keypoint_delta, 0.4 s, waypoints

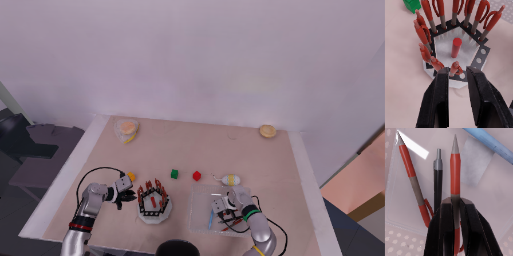R 171 942 358, -10 99 -6, -30 3 95, 8. L -234 808 374, 62 73 29, 46 -4 -89, 17. Camera 991, 1 73 69, 100 -1 0

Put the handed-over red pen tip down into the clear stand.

R450453467524502543513498520 L560481514528479444516506474
